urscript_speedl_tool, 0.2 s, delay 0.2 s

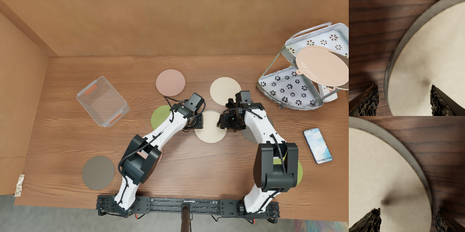R 183 924 209, -31 95 1, 95 31 -5, 50. L 49 925 212, 31 95 -1, 95 -31 -2, 48. Camera 945, -6 96 27, 100 6 0

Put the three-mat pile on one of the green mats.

speedl(in_tool([0.001, -0.030, 0.008, 0.13, -0.02, -0.04]), a=5) # right
rq_move(115) # right
speedl(in_tool([0.000, 0.030, 0.005, -0.09, -0.03, 0.07]), a=5) # left
rq_move(121) # left
